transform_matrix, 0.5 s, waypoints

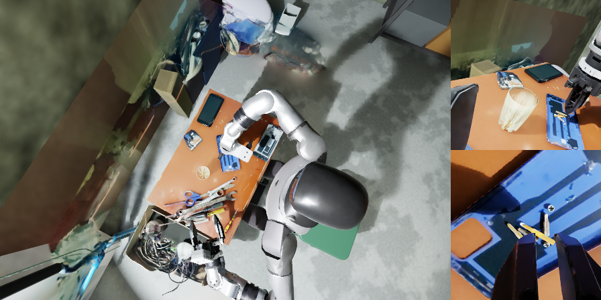R 241 -76 39, -1 -1 -100, 1 100 -1, 11. L 201 193 191, 65 -76 -1, -71 -62 34, 77. Camera 173 94 933, 9 -19 -98, -90 -44 0
right matrix: -1.000 0.013 -0.009 0.241 0.013 1.000 -0.014 -0.076 0.009 -0.014 -1.000 0.039; gripper: 0.011
left matrix: 0.264 -0.709 0.654 0.201 0.221 -0.615 -0.757 0.193 0.939 0.344 -0.006 0.191; gripper: 0.077

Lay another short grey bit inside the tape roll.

right matrix: -1.000 0.003 -0.009 0.241 0.003 1.000 -0.002 -0.073 0.009 -0.003 -1.000 0.014; gripper: 0.010
left matrix: 0.264 -0.710 0.653 0.201 0.220 -0.614 -0.758 0.193 0.939 0.344 -0.006 0.191; gripper: 0.078
